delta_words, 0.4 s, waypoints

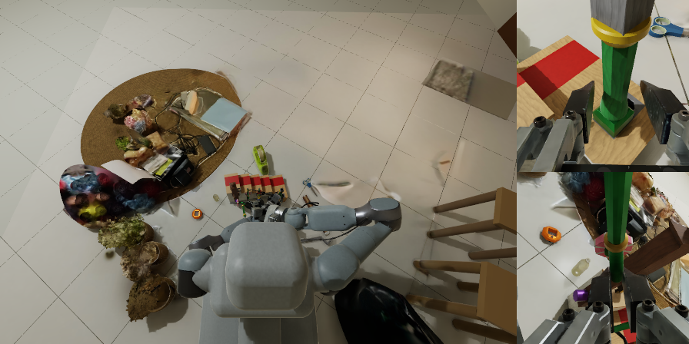R -56 1071 295, -80 46 38, 3 -60 80, 10. L 173 1345 438, 49 51 71, 83 -1 -56, 39. Camera 1453, 2 91 41, 100 -2 0

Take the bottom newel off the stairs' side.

R right 0 tipaway 0 close 10 L right 1 away 3 tipaway 0 open 1
